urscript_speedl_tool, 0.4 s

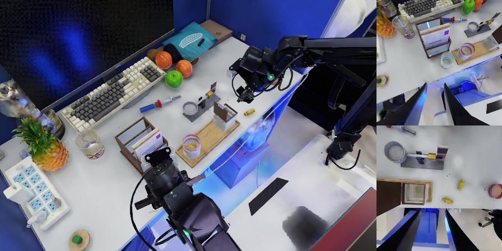R 196 618 553, -24 92 30, 68 -6 74, 41. L -58 579 218, -26 77 58, 91 0 41, 31. Camera 766, 0 83 56, 100 0 0

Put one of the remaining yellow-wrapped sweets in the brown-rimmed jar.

speedl(in_tool([-0.002, 0.091, 0.070, -0.07, -0.05, 0.34]), a=5) # right
rq_move(134) # right
speedl(in_tool([0.000, 0.000, 0.000, 0.00, 0.00, 0.00]), a=5) # left
rq_move(161) # left
